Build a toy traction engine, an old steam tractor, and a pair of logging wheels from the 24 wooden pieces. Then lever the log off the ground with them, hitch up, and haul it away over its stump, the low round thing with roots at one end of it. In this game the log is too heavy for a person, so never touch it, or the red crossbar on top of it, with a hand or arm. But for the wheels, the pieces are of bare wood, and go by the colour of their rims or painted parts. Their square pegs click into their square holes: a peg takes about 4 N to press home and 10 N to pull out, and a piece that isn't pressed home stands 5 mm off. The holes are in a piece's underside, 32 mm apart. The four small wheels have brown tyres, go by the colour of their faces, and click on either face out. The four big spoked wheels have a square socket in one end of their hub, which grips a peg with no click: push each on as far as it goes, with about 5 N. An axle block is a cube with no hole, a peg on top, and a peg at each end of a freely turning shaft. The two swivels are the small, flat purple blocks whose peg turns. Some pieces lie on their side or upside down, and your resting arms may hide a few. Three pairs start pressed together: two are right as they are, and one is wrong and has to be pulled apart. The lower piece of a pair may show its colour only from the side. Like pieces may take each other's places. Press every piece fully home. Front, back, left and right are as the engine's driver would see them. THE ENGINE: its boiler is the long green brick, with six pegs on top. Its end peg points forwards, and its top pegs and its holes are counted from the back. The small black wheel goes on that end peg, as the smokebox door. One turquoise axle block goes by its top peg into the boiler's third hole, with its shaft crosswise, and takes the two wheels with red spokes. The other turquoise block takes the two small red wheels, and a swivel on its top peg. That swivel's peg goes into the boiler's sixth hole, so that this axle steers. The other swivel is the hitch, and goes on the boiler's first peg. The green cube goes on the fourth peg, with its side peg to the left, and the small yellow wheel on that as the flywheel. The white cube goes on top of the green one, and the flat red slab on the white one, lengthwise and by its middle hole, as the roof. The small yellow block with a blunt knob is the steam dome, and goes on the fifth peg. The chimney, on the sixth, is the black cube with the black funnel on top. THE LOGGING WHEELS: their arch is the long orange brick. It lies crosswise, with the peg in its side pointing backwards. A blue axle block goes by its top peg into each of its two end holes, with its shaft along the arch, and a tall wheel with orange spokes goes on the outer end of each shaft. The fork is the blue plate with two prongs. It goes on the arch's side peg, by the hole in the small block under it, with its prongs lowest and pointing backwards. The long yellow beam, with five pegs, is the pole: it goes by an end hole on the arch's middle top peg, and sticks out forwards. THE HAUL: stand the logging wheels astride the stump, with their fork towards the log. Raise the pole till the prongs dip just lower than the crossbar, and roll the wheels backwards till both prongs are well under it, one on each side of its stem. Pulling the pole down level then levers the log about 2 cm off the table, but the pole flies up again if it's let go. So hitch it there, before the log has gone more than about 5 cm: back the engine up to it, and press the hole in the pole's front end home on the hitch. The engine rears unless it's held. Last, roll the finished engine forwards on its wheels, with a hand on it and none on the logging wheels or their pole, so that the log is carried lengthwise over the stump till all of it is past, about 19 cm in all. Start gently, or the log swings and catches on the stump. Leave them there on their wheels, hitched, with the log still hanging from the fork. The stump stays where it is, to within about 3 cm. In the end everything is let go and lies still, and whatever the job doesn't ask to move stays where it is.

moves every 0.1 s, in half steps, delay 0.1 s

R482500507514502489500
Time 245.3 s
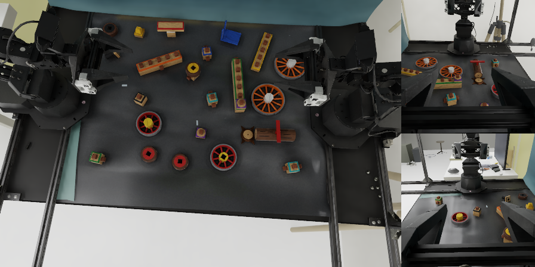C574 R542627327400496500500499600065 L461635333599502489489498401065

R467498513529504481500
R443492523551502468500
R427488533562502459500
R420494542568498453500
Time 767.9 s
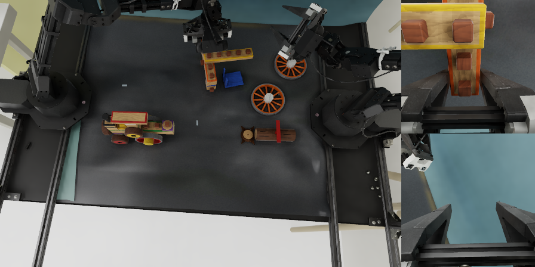C574 R555652386426514566537427557054 L507691389495600498401495489031

L500504500
hold
L500504500
L500506500
L500508500
L502508500
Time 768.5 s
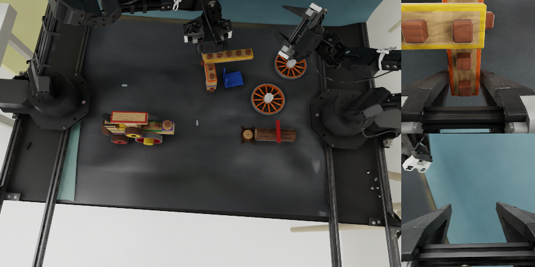C574 R555652386426514566537427557054 L507692389495600498401495489031

L500510500
L498508500
L496506500
L498504498
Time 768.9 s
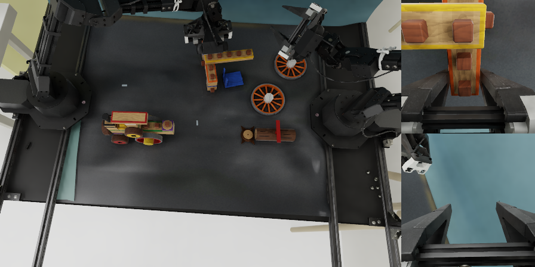C574 R555652386426514566537427557054 L508692389496600498401496489031

L498504498
L498502498
L496502500
L496504500
L496502500
L498502498
L498502498
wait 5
L500506502
L498512502
L500516502
L498520500
L498524500
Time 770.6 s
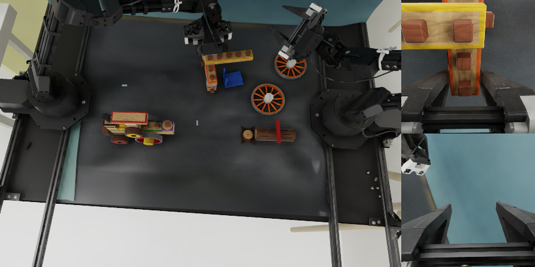C574 R555652386426514566537427557054 L507694389496600498401496489031

L500526498
L500520498
L500520496
L498522498
L500520498
L498512500
L498500498
L498494500
L498484498
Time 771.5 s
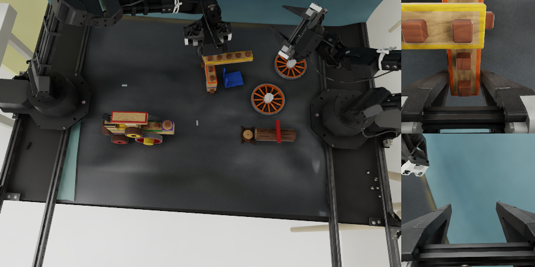C574 R555652386426514566537427557054 L507694389496600498401496489031

L500484500
L504488500
L506488502
L508486504
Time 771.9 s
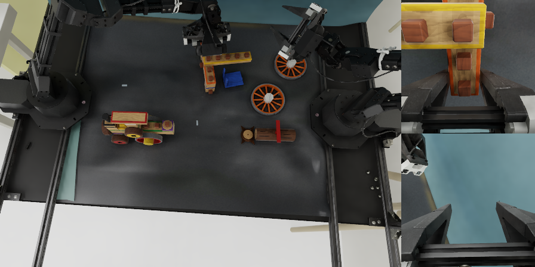C574 R555652386426514566537427557054 L506694389494600497401494489031

L508486504
L508486504
L506490502
L504492502
L504492502
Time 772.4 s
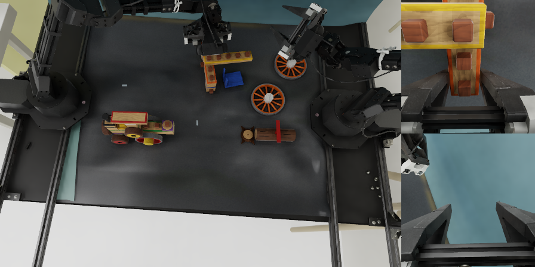C574 R555652386426514566537427557054 L507694389495600498401494489031

L502494500
L500496500
L500496500
L500496500
L500496500
L500496500
hold
L500496500
hold
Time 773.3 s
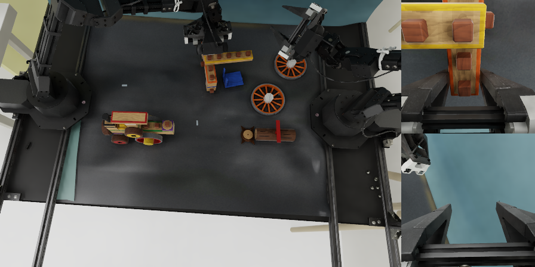C574 R555652386426514566537427557054 L507693389495600498401495489031

hold
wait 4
R500524510489502484500
R501550520481504469500
R509576530468504447500
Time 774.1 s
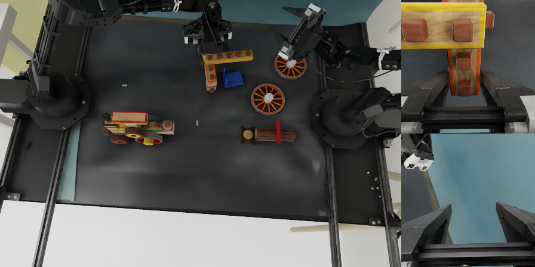C574 R556656387428523565531427561054 L507693389495600498401495489031

R517594531457504436500
R535594518449502428500
R546586506447500428500
R560568487443496430500
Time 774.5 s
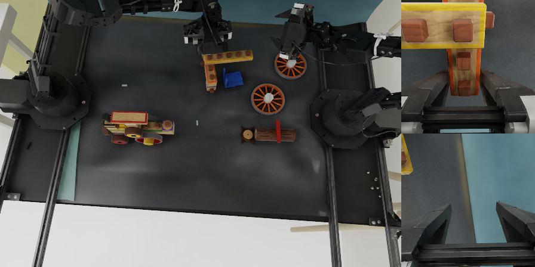C574 R561673390448567553503440580054 L507693389495600498401495489031

R569556475439496435500
R574534457435496437500
R580518446433494439500
R576518443438490447500
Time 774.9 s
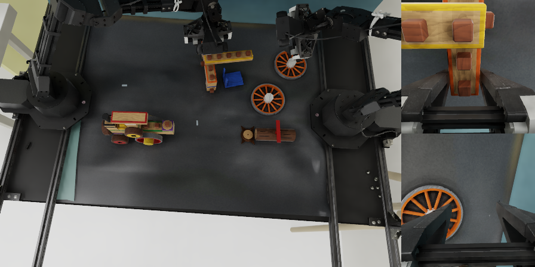C574 R575681383480596519483477596054 L507693389495600498401495489031

R570526445440490455500
R542540464463494474500
R519550481481498487500
R508536492494498496500
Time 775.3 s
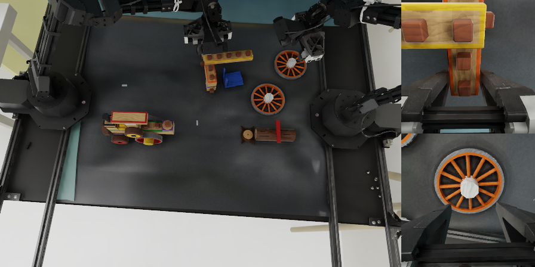C574 R583687376499600495479505598054 L507693389495600498401495489031

R506520492
R506508492
R506506492
R506504492
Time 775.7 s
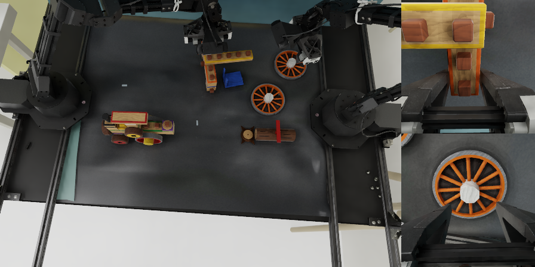C574 R583689376499600495479505598054 L507693389495600498401495489031

R506504492
R506502494
R504502496
R502500498
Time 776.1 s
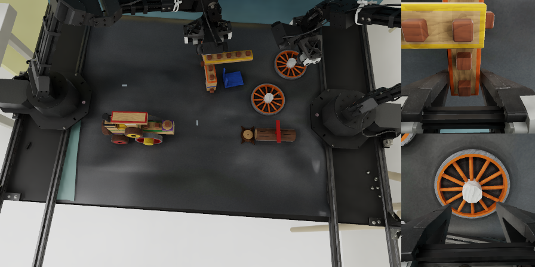C574 R584690375500600493478506597054 L507693389495600498401495489031

hold
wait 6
R504520500 L500474492498496500490
R508544500498500498500 L497448486500492500490
R508554500 L486418451500470498490
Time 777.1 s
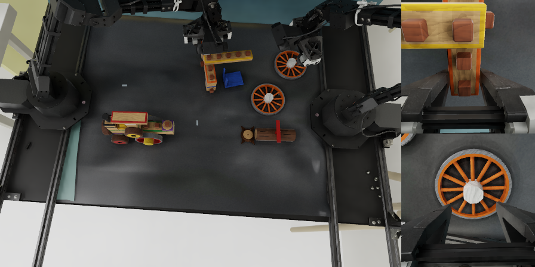C574 R584693375500600493478507597054 L506691388494600497401493487031

R508552498 L480402419502452496490
R504540500 L461414388500438500490
R504532498 L446430372500430500490
R504522498 L428446375500424502490
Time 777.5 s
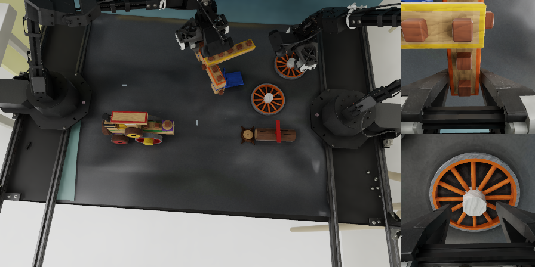C574 R585700375500600493478507597054 L498675371496600496413495450031

R504514498 L419454381500424502490
R504508498 L407462390500422500490
R504506498 L397470398500420500490
R504504498498500500460 L394480409500422500490
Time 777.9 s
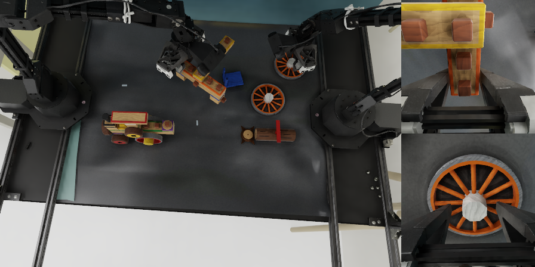C574 R585701375500600493478507597054 L481665348499600495450495414031

R504504498498500500460 L390490417500424500490
R504504498500500498460 L409500440500440500490
R504504498500500498474 L432508459500456500490
R502500500500500500474 L465514484502478502490
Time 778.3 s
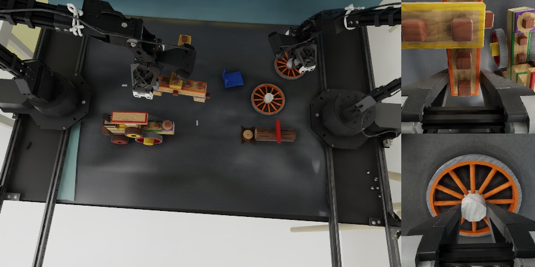C574 R585701375500600492478507597027 L463662334503600495488495401031

R498496504502500502474 L488514497502492504490
R498470504 L500514504
R500444504 L502514504
R496402508 L502514504
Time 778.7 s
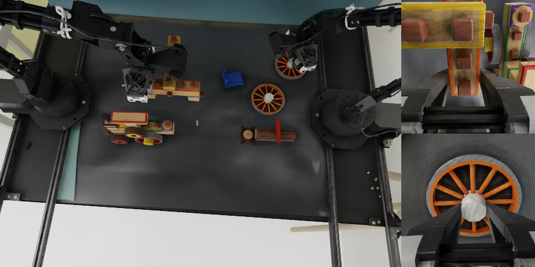C574 R585698374500600492478508597027 L461662333503600495491495401031

R493374514 L502512504
R451390524521484513490 L502514504
R411414532537468524490 L502512502
R369454528550452536490 L502508502
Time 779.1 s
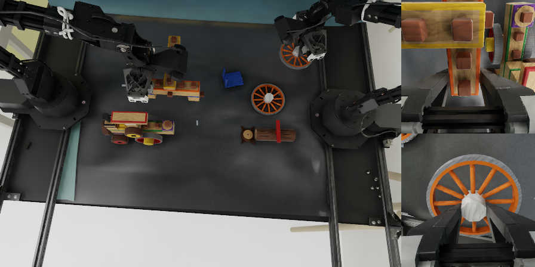C574 R580682377495600500471499596027 L461663333502600496491496400031

R347476523556446544490 L500504500
R342488503554446548490
R343488485552446548490
R348478461548448550490
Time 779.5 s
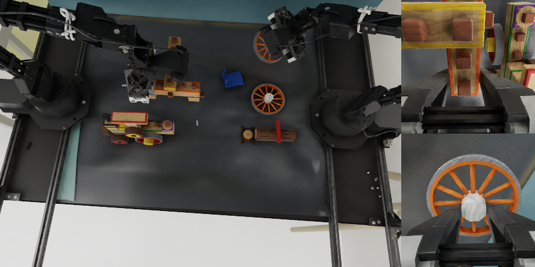C574 R554679380466590525448459575027 L461664333502600496491496400031

R351470444546448554490
R365456424545448556490
R378448409541452558490
R397438392537452558490
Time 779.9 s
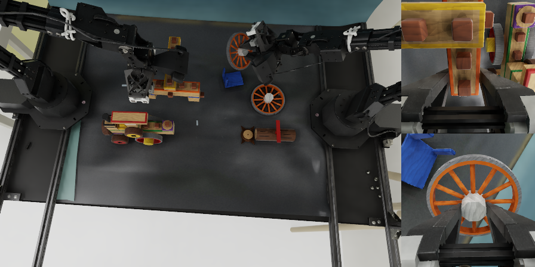C574 R530674369431566531448426541027 L461664333502600496492496400031

R411430382535452561490
R432434369531454563490
R448436362529454567490
R470470371523460559490
